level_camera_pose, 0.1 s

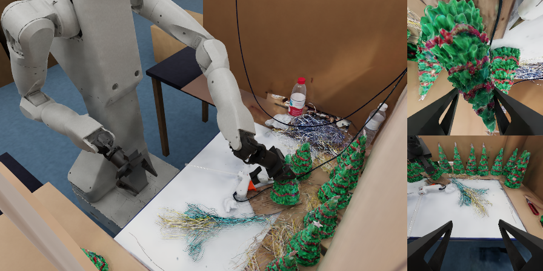R -201 818 610, 75 39 -53, -57 -1 -82, 90. L 302 800 647, 81 59 2, -12 12 99, 60. Base. Camera 930, 0 70 72, 100 0 0
R450704403575539447443499418090 L576700412581559502488512599060 B500500500

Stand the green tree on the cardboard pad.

R450704403575539447443499418089 L574701408579562502491508599071
